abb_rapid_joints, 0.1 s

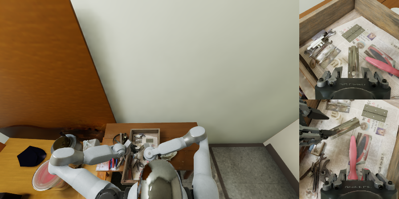R joints 18 77 -79 115 150 -1 74, 332 55 63, 25 8 -96, 29 -96 0, 35. L joints 144 26 -69 -119 -87 18 -12, 424 147 57, 40 -42 -81, -72 -70 1, 45. Camera -60 22 1208, 70 1 -71, -1 -100 -2
T_ROB_R: MoveAbsJ [17.7,76.7,-79.4,114.5,150.3,-0.8,73.9], vmax, fine, tool0;
T_ROB_R: g_MoveTo 35.1;
T_ROB_L: MoveAbsJ [143.8,25.7,-68.7,-119.1,-87.2,17.8,-11.6], vmax, fine, tool0;
T_ROB_L: g_MoveTo 44.9;

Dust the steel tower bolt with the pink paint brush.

T_ROB_R: MoveAbsJ [22.6,74.9,-74.3,116.1,156.2,-3.6,76.7], vmax, fine, tool0;
T_ROB_R: g_MoveTo 36.3;
T_ROB_L: MoveAbsJ [134.3,16.8,-68.1,-124.4,-85.9,26.8,-7.3], vmax, fine, tool0;
T_ROB_L: g_MoveTo 47.5;
